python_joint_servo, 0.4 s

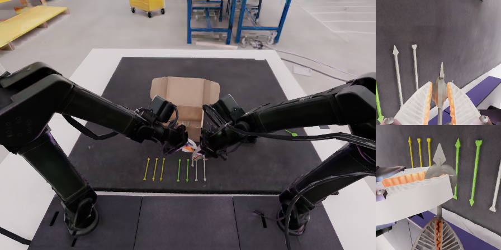R joints 44 80 34 -13 -32 50, 181 -25 102, 2 68 -73, -4 -73 -68, 2. L joints -42 89 36 6 25 -54, 220 -15 97, 15 -73 -67, -5 -68 73, 14. Camera -220 2 629, 72 0 -69, 0 -100 0
right.servo_j([0.762, 1.402, 0.594, -0.232, -0.550, 0.873])
right.gripper.move(0.002)
left.servo_j([-0.734, 1.545, 0.624, 0.100, 0.430, -0.936])
left.gripper.move(0.014)

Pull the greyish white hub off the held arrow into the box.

right.servo_j([0.761, 1.401, 0.596, -0.232, -0.547, 0.869])
right.gripper.move(0.000)
left.servo_j([-0.697, 1.593, 0.678, 0.082, 0.458, -0.917])
left.gripper.move(0.000)
